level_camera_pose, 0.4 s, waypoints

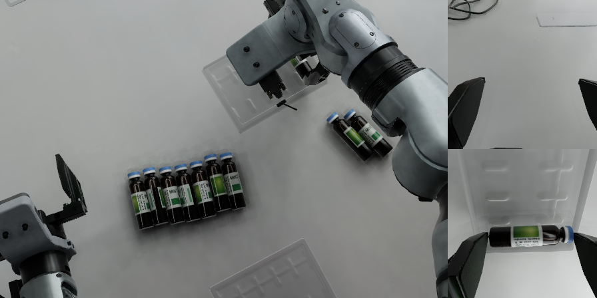R 86 818 280, -4 100 4, -49 -5 87, 71. L -223 776 119, -33 32 89, 94 -3 35, 82. Camera 848, 0 98 19, 100 0 0
R522705320496600504451495587071 L444694280467532589594497535082

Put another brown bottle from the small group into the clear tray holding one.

R522702320497600504450495587082
